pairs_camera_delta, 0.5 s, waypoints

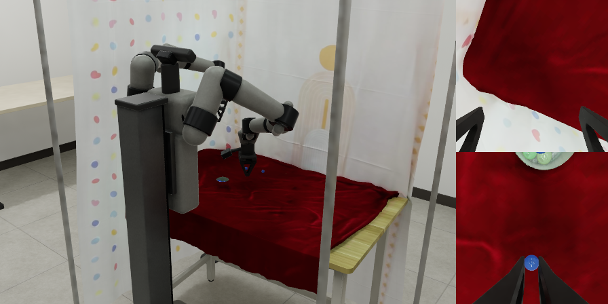R 80 88 1985, 0 93 36, -7 -36 93, 12. L -39 -163 2188, 0 94 35, -9 35 -93, 89. Camera 825, 0 -94 -34

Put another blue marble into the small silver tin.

R: position x=-107 y=-1 z=+16 rotation rx=-0.3 ry=-1.0 rz=-0.3 grip=-3 | L: position x=+0 y=+0 z=+0 rotation rx=-0.1 ry=+0.0 rz=+0.0
